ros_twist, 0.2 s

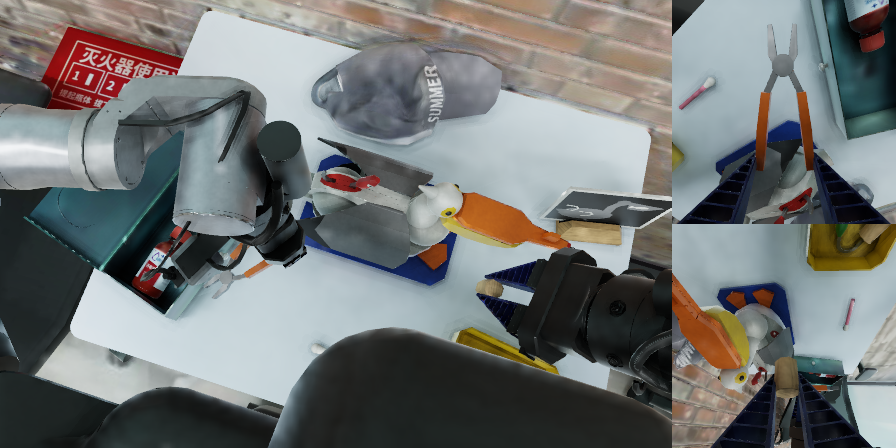R 275 -110 210, 16 50 -85, -98 16 -9, 22. L 274 163 156, -2 -2 -100, 57 82 -3, 57. Camera 128 35 872, 25 8 -97, 29 -96 0

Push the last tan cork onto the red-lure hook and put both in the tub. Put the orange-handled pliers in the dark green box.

right_twist: {linear: {x: 0.000, y: 0.000, z: 0.000}, angular: {x: 0.00, y: 0.00, z: 0.00}}
right_gripper: {position: 0.000}
left_twist: {linear: {x: 0.067, y: 0.094, z: -0.028}, angular: {x: 0.00, y: 0.07, z: 0.45}}
left_gripper: {position: 0.055}
